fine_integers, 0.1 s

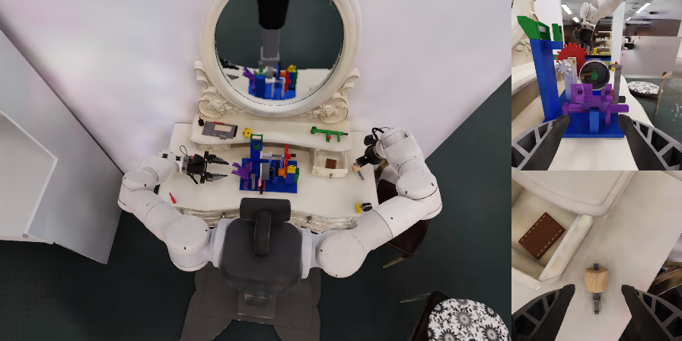R 478 -433 82, 20 18 -96, 52 -85 -5, 55. L 407 174 85, -1 -99 -17, -100 1 1, 56. Camera -199 12 1242, 47 2 -88, 6 -100 1
47817,-43266,8187,-28887,-8076,-3630,5545,40733,17365,8511,13264,-13344,11083,5603

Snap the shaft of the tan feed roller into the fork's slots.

47847,-43241,7724,-28886,-8049,-3675,5626,40721,17362,8521,13266,-13349,11072,5608
